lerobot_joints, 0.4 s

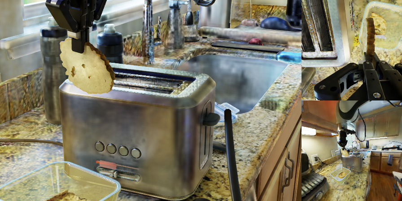R joints 5 4 5 -104 -8 116 10, 615 82 289, 15 -10 -98, -5 99 -11, 8. Camera 153 630 444, 49 -80 -33, -85 -52 0
{"j1.pos": 5.0, "j2.pos": 4.3, "j3.pos": 5.2, "j4.pos": -103.6, "j5.pos": -8.4, "j6.pos": 115.6, "j7.pos": 9.8, "grip.pos": 9}

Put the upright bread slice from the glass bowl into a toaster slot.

{"j1.pos": -2.2, "j2.pos": 3.8, "j3.pos": -0.6, "j4.pos": -100.7, "j5.pos": 1.0, "j6.pos": 108.9, "j7.pos": -13.2, "grip.pos": 10}
